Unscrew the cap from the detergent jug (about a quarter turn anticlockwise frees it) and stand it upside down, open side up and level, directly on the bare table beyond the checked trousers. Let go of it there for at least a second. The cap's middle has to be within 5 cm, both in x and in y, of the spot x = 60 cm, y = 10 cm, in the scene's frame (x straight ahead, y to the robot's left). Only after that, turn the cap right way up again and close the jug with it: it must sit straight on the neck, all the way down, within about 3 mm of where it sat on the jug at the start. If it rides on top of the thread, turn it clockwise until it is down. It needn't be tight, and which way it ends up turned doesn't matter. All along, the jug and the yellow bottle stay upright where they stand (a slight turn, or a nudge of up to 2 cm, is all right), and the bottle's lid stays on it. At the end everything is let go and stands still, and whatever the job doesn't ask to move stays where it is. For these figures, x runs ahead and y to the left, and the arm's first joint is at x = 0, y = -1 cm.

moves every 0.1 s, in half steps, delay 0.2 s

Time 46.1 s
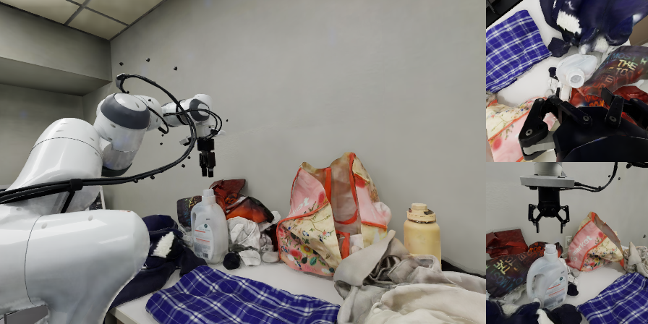C501 R466523500500600500458500591088e429484390

hold
hold
hold
hold
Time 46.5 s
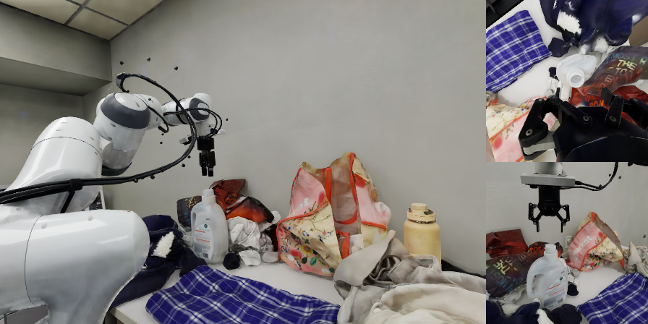C501 R466522499500600500458500591088e429484390

hold
hold
hold
hold
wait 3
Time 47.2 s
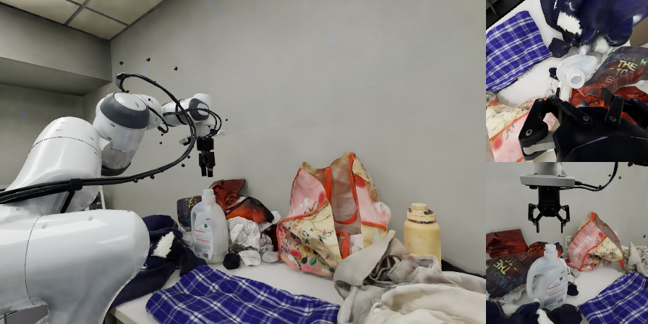C501 R465523499500600500458500591088e429484390

hold
hold
hold
